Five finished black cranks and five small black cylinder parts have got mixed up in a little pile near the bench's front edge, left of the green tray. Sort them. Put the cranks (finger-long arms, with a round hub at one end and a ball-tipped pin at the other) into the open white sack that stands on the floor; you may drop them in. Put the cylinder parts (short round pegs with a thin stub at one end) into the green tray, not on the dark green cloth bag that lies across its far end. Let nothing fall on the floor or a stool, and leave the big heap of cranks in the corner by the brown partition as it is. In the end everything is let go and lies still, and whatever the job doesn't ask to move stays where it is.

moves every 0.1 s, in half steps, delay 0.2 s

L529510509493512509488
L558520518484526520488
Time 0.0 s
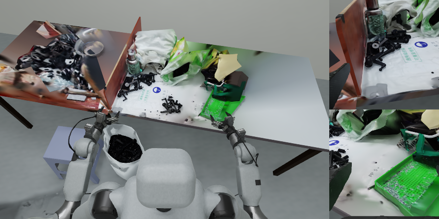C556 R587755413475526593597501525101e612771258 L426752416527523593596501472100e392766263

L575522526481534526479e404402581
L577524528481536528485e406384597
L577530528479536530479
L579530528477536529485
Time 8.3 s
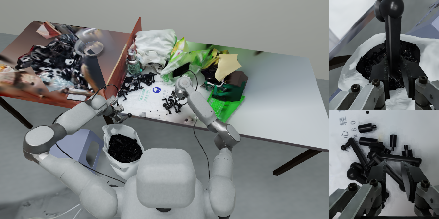C556 R526776453497595533595513471022e584730355 L431794412522595522568501427015e379685320

R506502501e514470502 L457586432496480500490
Re517460504 L464570447498484500490
R508496503 L470564449498486498490
L487536469498492498536e497498494
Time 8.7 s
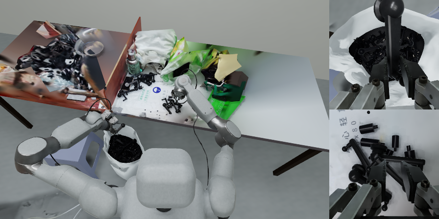C556 R528776453498594533595512471022e585725356 L422810400518595524578501438015e374690312

Re504482502 L496516484496498500536e505488506
Re506482501 L500498500500502502530
R504500502 L498498502500500500512
L500500500
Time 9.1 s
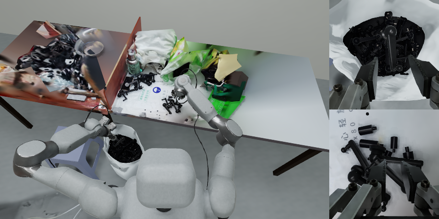C556 R527776453498594533595512471022e585723357 L420815396518596524580500440047e373691310

hold
hold
hold
hold
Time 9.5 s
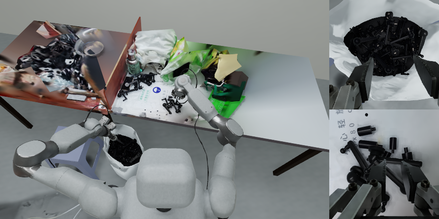C556 R528776453498594533595512471022e586722357 L420815396518596524581500441049e373691310

hold
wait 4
R503522508
R504546518
R504568520
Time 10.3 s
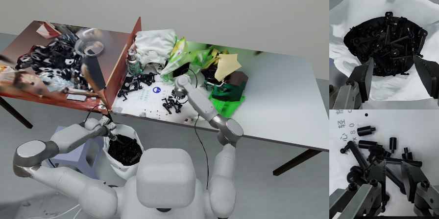C556 R528777454497594533595513470022e586722357 L420815396518596524581500441049e373691310

R500574518e485494508
R500566516e487484507
R508552517
R501536514
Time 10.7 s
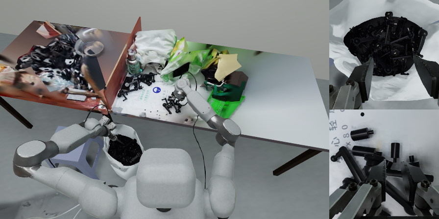C556 R528790458497594533595513471022e584723357 L420815396518596524581500441049e373691310

R497532508
R498520502e492488505
R498510498e496480504
R502498502500500496479
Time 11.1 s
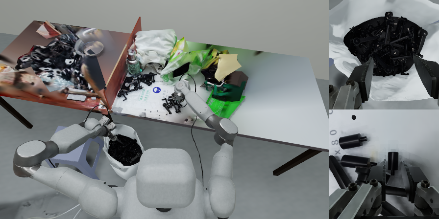C556 R528796460497595532595513470022e582722358 L420815396518596524581500441049e373691310

R502498502500500498479
R498500498500500500487
R496500498500498500488
R498502498500498500488
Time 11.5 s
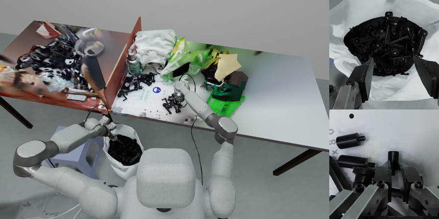C556 R528796461498595533595512470013e581720358 L420815396518596524581500441049e373691310

R500502498500500500488
R500492498
R500482500
R500452502
